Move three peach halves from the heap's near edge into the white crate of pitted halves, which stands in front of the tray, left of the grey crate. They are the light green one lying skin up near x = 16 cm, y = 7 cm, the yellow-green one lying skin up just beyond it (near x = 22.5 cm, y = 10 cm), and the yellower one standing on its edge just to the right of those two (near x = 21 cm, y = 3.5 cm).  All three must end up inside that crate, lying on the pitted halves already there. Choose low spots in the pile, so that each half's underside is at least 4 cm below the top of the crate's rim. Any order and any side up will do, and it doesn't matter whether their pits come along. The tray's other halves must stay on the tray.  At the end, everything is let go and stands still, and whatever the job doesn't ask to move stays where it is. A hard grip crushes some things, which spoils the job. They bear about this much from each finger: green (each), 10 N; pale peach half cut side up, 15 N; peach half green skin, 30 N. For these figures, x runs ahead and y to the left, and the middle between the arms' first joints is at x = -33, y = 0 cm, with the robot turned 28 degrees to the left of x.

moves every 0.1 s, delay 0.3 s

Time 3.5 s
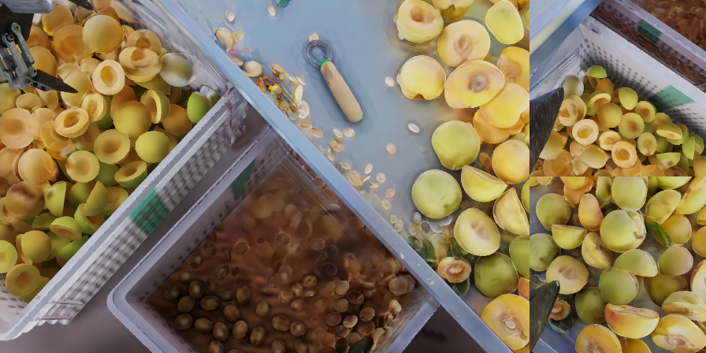C575 R583653271511582556598499483102e559537157 L452665329553585495491500400101e339599278

L507498494
L506498496
L507497495500501501500
L508497494e506488507
L508497495e506487506
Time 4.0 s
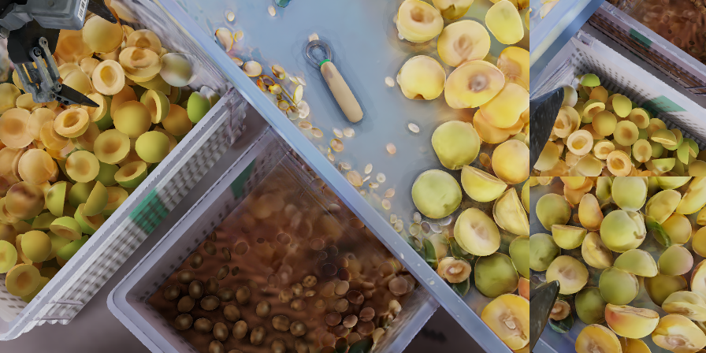C575 R583653271511582556598499483102e559537157 L458664325550586494489500401101e343595283

L506498496501501502500
L507498495
L505498496
L501499498
hold
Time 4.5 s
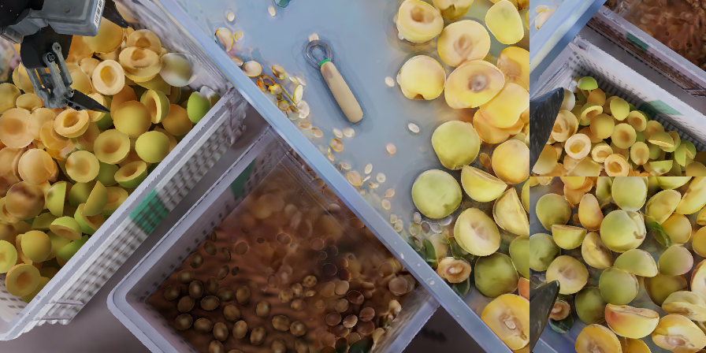C575 R583653271511582556598499483102e559537157 L461663323548587494488500401101e345591285

hold
hold
hold
hold
hold
